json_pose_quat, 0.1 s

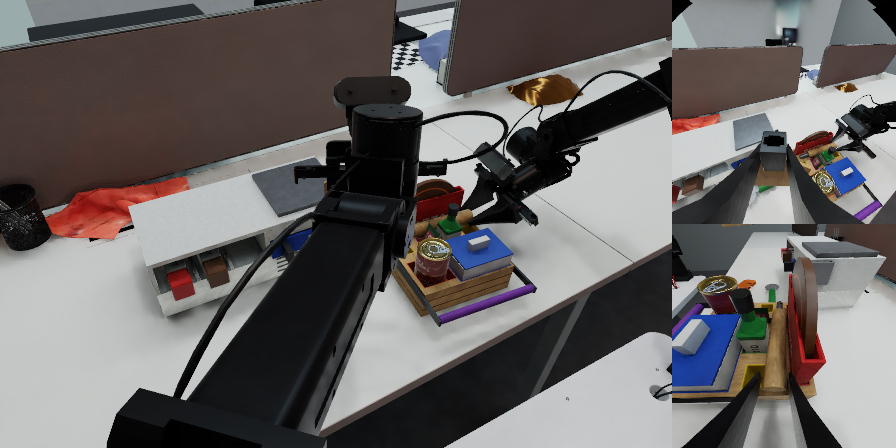R 384 -179 68, 10 90 -42, 99 -11 0, 31. L 340 77 300, 87 -40 -27, -42 -91 0, 26. Camera -113 349 631, 68 -35 -65, -45 -89 0
{"right": {"position": [0.384, -0.179, 0.068], "rotation": [0.358, -0.627, -0.564, -0.400], "gripper": 0.031}, "left": {"position": [0.340, 0.077, 0.300], "rotation": [0.128, 0.779, -0.172, 0.589], "gripper": 0.026}}

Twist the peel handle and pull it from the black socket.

{"right": {"rotation": [0.358, -0.626, -0.565, -0.400], "gripper": 0.028}, "left": {"gripper": 0.000}}
